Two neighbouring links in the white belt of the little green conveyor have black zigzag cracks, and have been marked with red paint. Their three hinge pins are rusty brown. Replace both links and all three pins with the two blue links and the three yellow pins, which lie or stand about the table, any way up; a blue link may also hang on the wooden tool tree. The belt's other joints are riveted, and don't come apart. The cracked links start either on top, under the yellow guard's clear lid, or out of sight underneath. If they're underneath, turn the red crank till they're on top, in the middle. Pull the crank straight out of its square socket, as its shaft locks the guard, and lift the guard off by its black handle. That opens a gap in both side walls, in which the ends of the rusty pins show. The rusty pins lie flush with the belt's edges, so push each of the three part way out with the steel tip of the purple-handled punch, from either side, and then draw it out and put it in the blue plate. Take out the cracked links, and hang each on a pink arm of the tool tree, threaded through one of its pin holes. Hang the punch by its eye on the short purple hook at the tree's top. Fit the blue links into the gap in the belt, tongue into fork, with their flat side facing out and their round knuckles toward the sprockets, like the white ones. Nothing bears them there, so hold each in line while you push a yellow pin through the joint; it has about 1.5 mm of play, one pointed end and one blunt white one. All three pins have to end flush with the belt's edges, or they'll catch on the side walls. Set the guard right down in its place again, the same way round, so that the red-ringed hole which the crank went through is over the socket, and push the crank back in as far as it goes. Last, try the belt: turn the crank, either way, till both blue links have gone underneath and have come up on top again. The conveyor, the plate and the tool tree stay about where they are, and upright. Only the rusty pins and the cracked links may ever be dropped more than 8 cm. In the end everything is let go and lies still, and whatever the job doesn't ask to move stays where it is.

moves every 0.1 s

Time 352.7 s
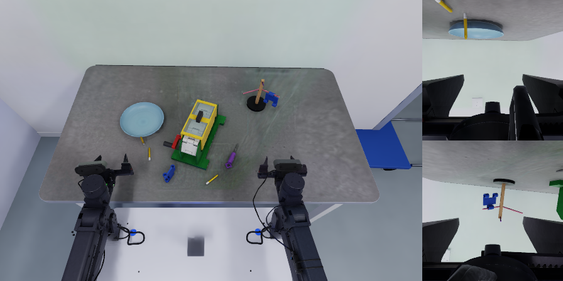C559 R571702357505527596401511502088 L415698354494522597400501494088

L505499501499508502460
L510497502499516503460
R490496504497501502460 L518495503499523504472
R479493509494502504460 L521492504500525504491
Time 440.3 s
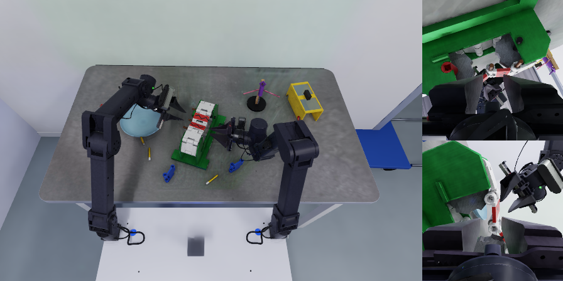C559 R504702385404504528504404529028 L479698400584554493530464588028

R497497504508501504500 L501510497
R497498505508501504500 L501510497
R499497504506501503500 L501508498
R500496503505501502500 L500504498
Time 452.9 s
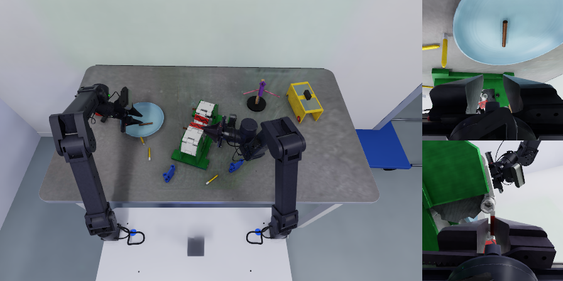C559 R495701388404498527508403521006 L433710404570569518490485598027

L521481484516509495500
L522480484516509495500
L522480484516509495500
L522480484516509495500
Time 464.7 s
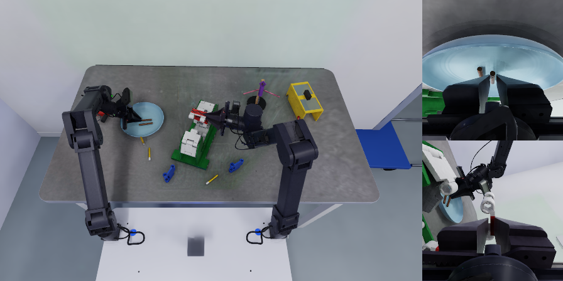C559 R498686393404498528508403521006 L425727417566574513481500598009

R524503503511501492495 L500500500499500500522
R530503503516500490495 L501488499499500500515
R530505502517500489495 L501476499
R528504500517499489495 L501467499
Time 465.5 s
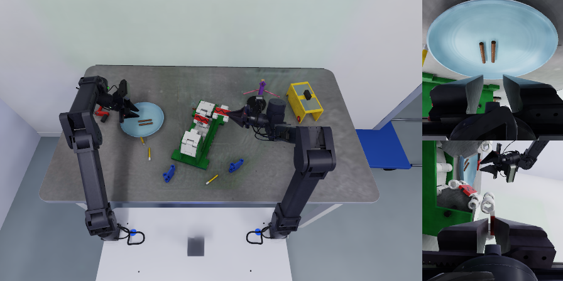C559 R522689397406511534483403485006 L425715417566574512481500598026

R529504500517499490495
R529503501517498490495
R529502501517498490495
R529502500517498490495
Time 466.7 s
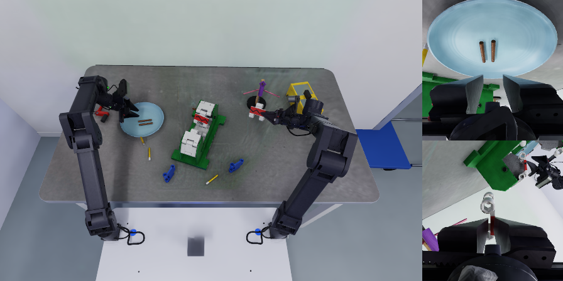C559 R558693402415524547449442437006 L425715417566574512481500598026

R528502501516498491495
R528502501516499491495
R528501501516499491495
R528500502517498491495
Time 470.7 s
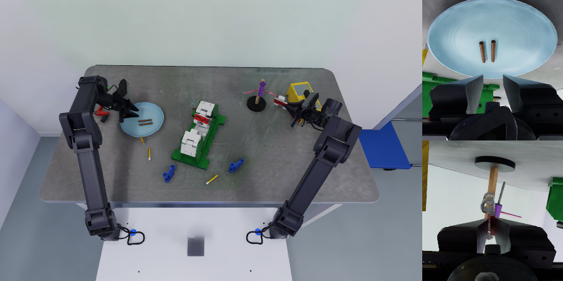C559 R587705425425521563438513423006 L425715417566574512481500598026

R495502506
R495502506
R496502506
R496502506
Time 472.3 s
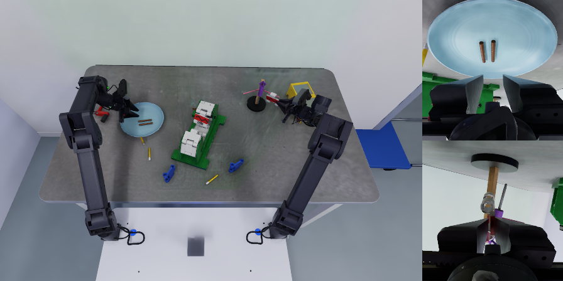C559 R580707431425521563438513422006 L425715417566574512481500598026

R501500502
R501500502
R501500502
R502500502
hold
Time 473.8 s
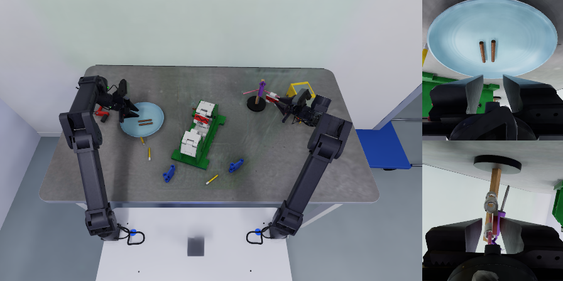C559 R580708432426521564438514423023 L425715417566574512481500598026

hold
hold
hold
hold
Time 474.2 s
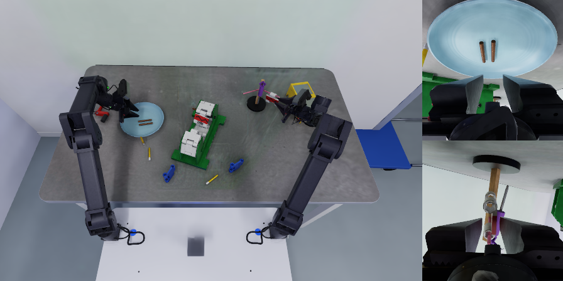C559 R580708432425520563438514423023 L425715417566574512481500598026

R508498491
R516495483499501500500
R512491477497504499500
R505489475496506498500
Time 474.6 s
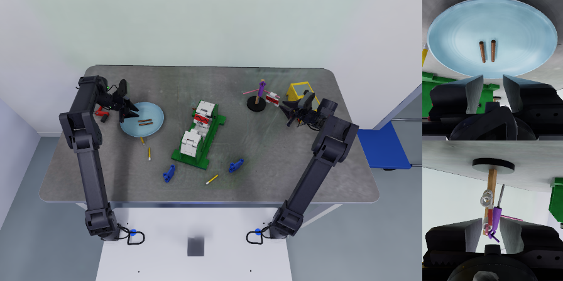C559 R584706425427522565436511424023 L425715417566574512481500598026

R489491480494508498540
R481494486492510498540
R475495491491511498540
R474495493491512498526
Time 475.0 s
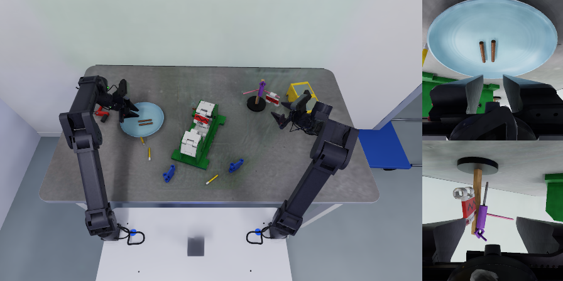C559 R576704418435531569428505430074 L425715417566574512481500598026

R476495493492513499514
R477495493492513499500
R477494493492513499500
R477494493492513498500
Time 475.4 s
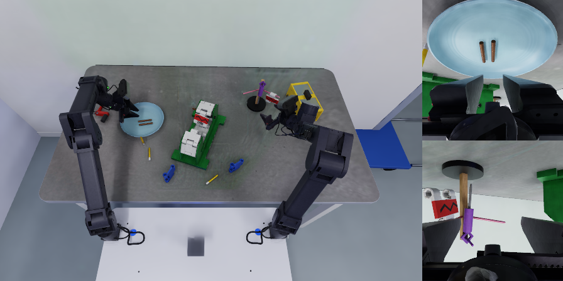C559 R565703414445540573420498441083 L425715417566574512481500598026

R477495493492512498500
R477496492492513499500
R477496491491513499500
R477496491491513499500
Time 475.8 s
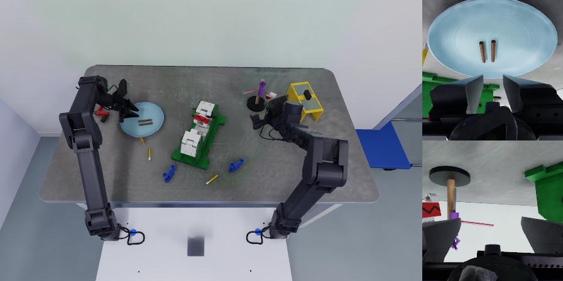C559 R555701410455549575413494452083 L425715417566574512481500598026

R477496491491513499500 L510495496505504497500
R477497490491513499500 L520490491509507494500
R477496490492513499500 L526485491513510492500
R478495490492514499500 L527482493514511492500
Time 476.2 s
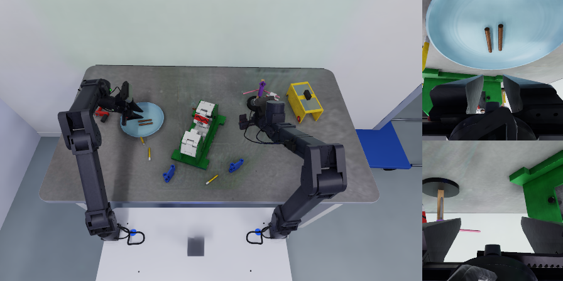C559 R544701405466559573407490465083 L432712413573567513489492599026

R478493491492514498500 L526484492514510492500
R478493491492514498500 L526485491514510493500
R479494491492514499500 L526484492514510493500
R479495490492514499500 L526484492514511492500
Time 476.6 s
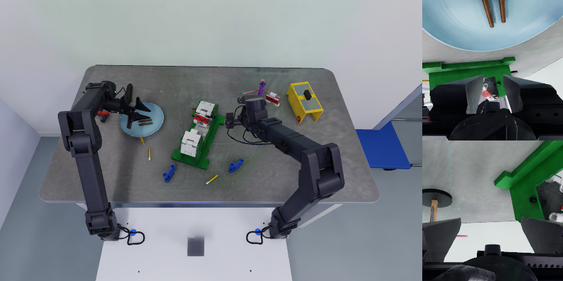C559 R533699401477568570403489478083 L442707409581558513501477597026

R479495490492514499500 L526485491514511492500
R478495489492513498500 L527485491514510492500
R478495489493513498500 L527484492514510492500
R479495489493514498500 L527485492514510492500
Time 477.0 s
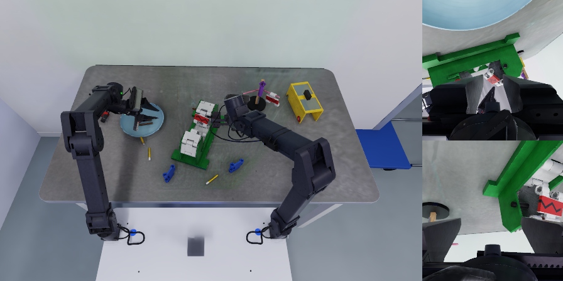C559 R522698397487576564401489493083 L452702406588547510510461592026

R479495489492514498500 L527486492513510492500
R479495489492514498500 L527486492514510492500
R479495489492514498500 L527486492514510492500
R480495488493514498500 L527486493514510492500
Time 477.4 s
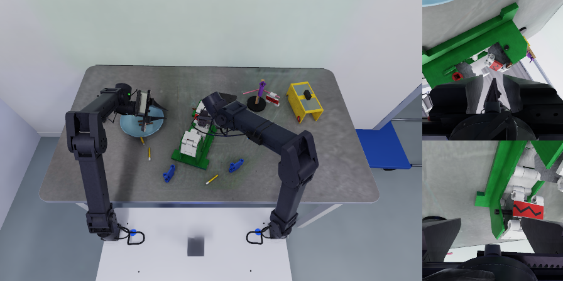C559 R511697392496583555401490508083 L462698403593536505516446582026

R480495488493514497500 L528487494513511492500
R480495489493513497500 L528488495513511492500
R479498493493513497500 L529493500513510492500
R479501497493513497500 L529497504512509493500
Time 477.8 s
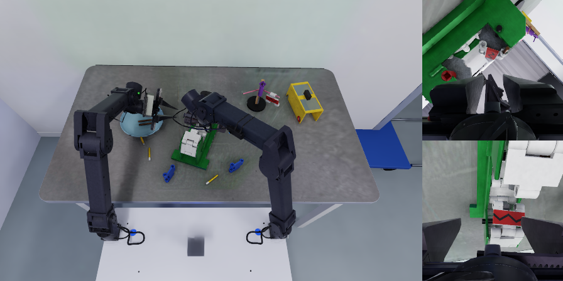C559 R500696389504589545403493523083 L473695402596526498521431570026

R485506505495510497500 L524501510510507495500
R492507510497507497500 L517503512506504496500
R496506512499505497500 L512505512504503498500
R499502507500504498500 L507503507
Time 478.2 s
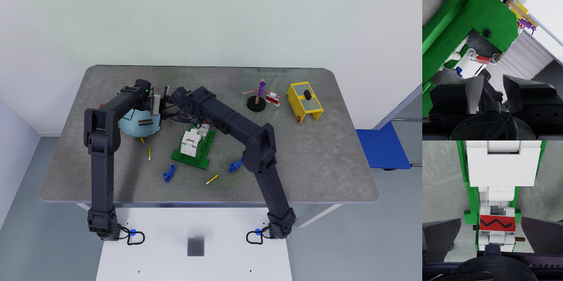C559 R495699392508591540405495530083 L479696406597522494521424562026

R502502506500502498500 L505503505
R502502508 L504504506500500499500
R502503509 L504505506
R502503508 L505505506
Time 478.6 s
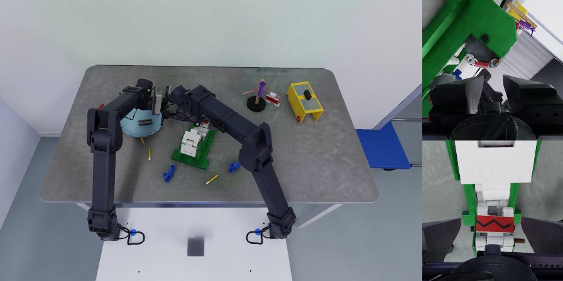C559 R494701395509591539405495532083 L480697408598521494521424561026

R502502508 L505504506500501500500
R502502508 L504504506
R502502508 L504504504
R502501505 L503503502
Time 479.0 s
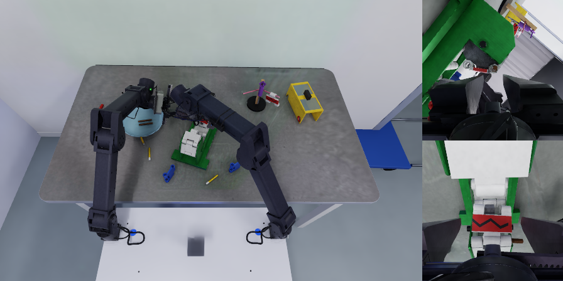C559 R494702397509591540405495532083 L481699411598521493521423561026

R503499503 L502502501
R503498502
R503498502
R503499502
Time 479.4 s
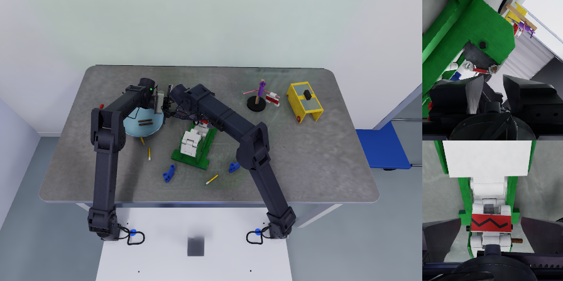C559 R494702397509591540405495532083 L482699411598521493521423561026

R503499502
R503499502
R503499502
R502499501
hold
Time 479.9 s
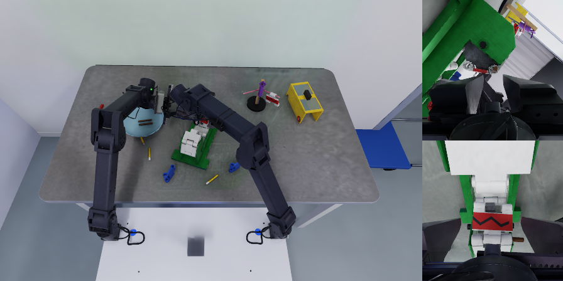C559 R494702398510591540405497532083 L482699411598521493521424561026

hold
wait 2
R501508503
R502516507
R502519510
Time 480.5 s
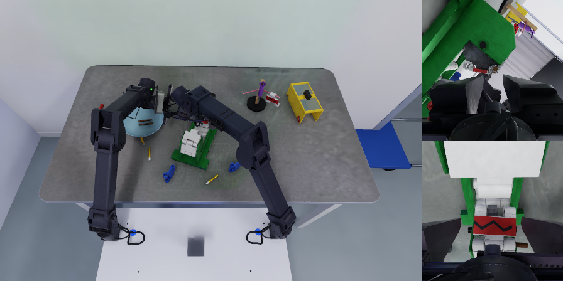C559 R496706399511591540405498532083 L482699411598521493521424561027

R501519510
R499513507
R498505503
R498501501
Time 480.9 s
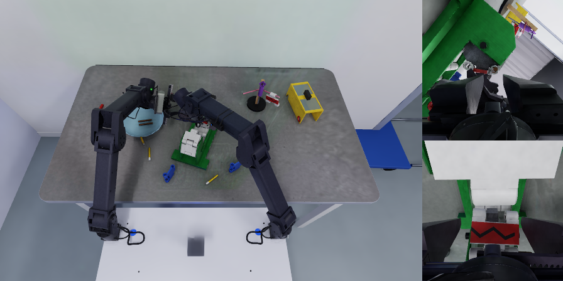C559 R496710401511591540405498532083 L482699411597521493521424561027

R498501500500500501471
R498500500500500501471
R498500500500500501484
R499500500500500500490
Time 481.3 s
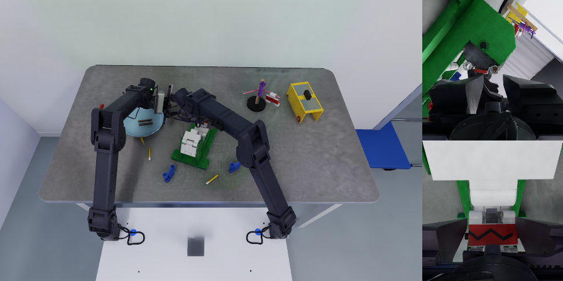C559 R496710401511591540405497532065 L482699411597521493521424561027

R499500500500500500490
R499500500500500500490
L506501499
L511502499
L512501499
L507497500
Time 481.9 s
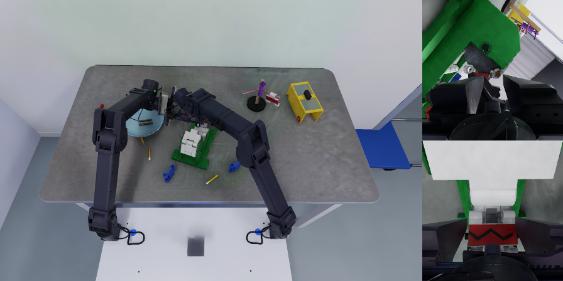C559 R496710401511591540405498532065 L485701410597521492522424562027

L504497501
L505498501
L507499500
L508499499
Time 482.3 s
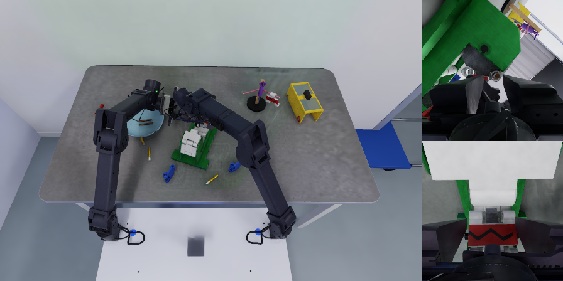C559 R496710401511591540405498532065 L488701410597521492521424562027

L508499500
L505498500
L502497500
L499497501
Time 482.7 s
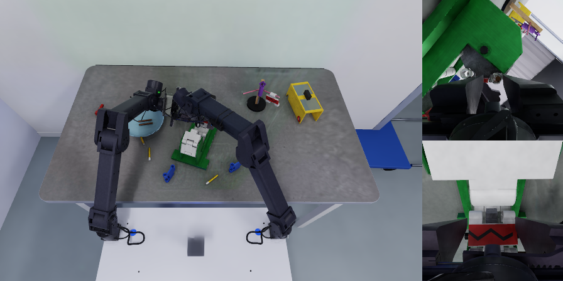C559 R496710401511591540405498532065 L489702410597521492521424562027

L499496501
L499496501
L499497500
L499497500
hold
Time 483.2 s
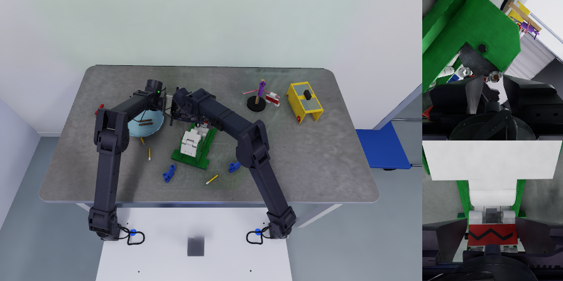C559 R496710401511591540405498532065 L489701410597521493521424561027

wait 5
L499500501
hold
hold
L501500500500500500473
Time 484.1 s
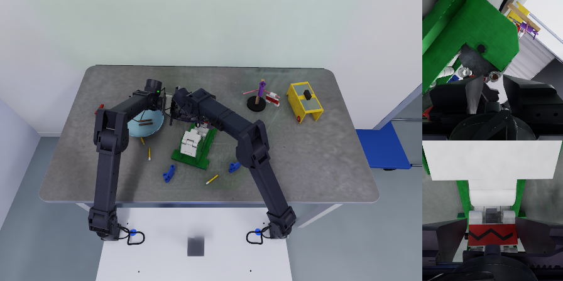C559 R496710401511591540405498532065 L489701411597521493521424561020

L501500500500500500473
L501501500500500500487
L500501499500500500494
L500501499500500500494
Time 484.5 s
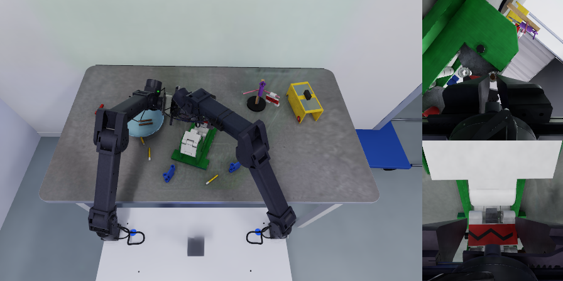C559 R496710401511591541405498532065 L489700411598521493521423560007

L500501499499500500494
hold
hold
L492501502
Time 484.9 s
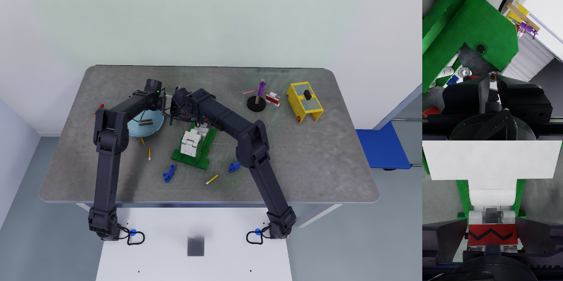C559 R496710401511591541405498532065 L489700411597521493521423560007

L484501505
L479500506
L477500507
L483500504
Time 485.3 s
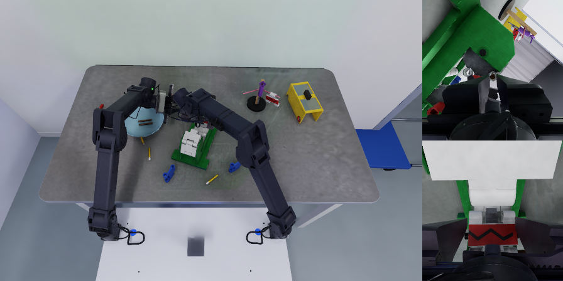C559 R496710401511591540405498532065 L482701413597522494521424561007

L493499500
L494499500
L492499501
L490500501
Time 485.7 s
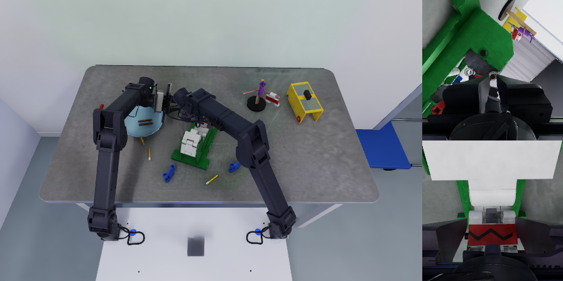C559 R496710401511591540405498532065 L480701414597522493522423560007

L491500501
L492499501
L493498501
L496497500
